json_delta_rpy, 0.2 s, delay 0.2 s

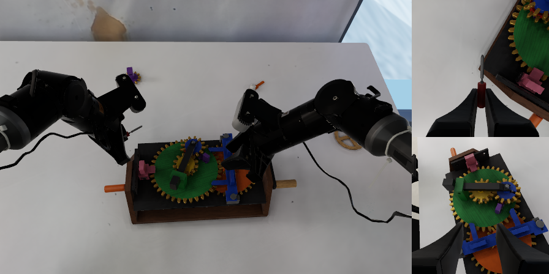R 273 -61 174, 1 67 -74, 94 -26 -22, 39. L 332 169 149, 27 -14 -95, -84 -52 -16, 9. Camera 2 4 683, 52 -3 -85, -2 -100 2

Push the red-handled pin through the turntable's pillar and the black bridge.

{"right": {"position": {"x": -1.5, "y": 3.9, "z": -1.0}, "rotation": {"roll": 0.2, "pitch": 0.1, "yaw": 0.5}, "grip": 0.40}, "left": {"position": {"x": -13.4, "y": -9.5, "z": -0.2}, "rotation": {"roll": 1.3, "pitch": -1.0, "yaw": -11.8}, "grip": 0.00}}
